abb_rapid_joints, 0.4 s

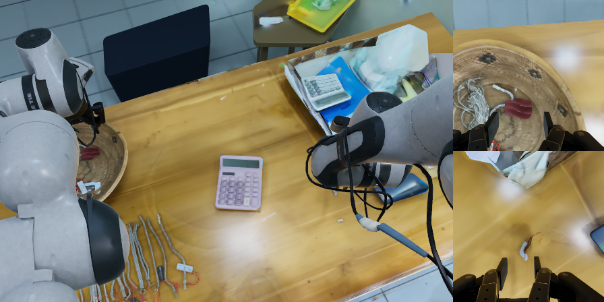R joints 15 12 -19 -152 18 163 12, 412 -353 44, 1 3 -100, -57 -82 -3, 38. L joints -13 55 10 -66 -10 121 0, 766 221 90, 2 -1 -100, -5 -100 0, 60. Camera 62 85 1039, 47 -18 -86, -35 -94 0
T_ROB_R: MoveAbsJ [14.6,11.9,-18.6,-152.3,18.4,162.9,12.5], vmax, fine, tool0;
T_ROB_R: g_MoveTo 38.1;
T_ROB_L: MoveAbsJ [-12.7,55.0,9.8,-65.8,-9.6,121.0,0.1], vmax, fine, tool0;
T_ROB_L: g_MoveTo 59.8;

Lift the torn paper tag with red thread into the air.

T_ROB_R: MoveAbsJ [15.1,16.0,-17.7,-151.3,21.0,165.4,14.1], vmax, fine, tool0;
T_ROB_R: g_MoveTo 38.3;
T_ROB_L: MoveAbsJ [-13.0,52.2,10.2,-68.3,-9.1,119.3,0.1], vmax, fine, tool0;
